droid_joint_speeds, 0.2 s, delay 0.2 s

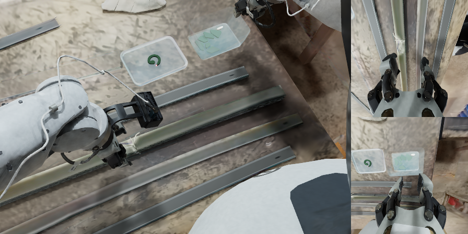R joints -14 -44 23 -77 -20 25 70, 582 -299 159, 41 2 -91, 6 -100 1, 38. L joints -4 -41 17 -111 20 -24 -48, 346 116 115, 1 -34 -94, -100 -3 0, 57. Camera 70 195 859, 37 -27 -89, -39 -91 11

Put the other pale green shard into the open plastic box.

[0.00, 0.00, 0.00, 0.00, -0.01, 0.00, 0.00, 0.68, 0.06, 0.36, 0.12, -0.48, 0.21, 0.16, 0.03, 0.51]
